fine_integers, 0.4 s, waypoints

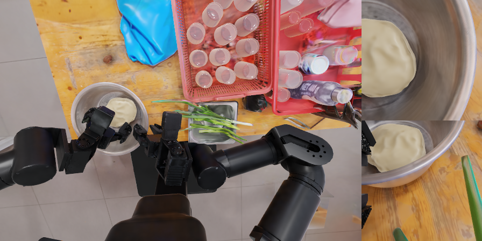R 229 45 101, 16 44 -88, -24 -85 -47, 35. L 272 157 67, 15 -11 -98, -60 -80 0, 82. Camera 451 -108 738, -31 4 -95, -9 -100 -1
22889,4483,10077,-26300,3832,-1403,3477,27184,15742,6732,29204,-9653,2691,8240

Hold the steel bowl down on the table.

22822,4578,9806,-26319,3817,-1389,3000,27095,15727,6436,29210,-9670,2639,8240
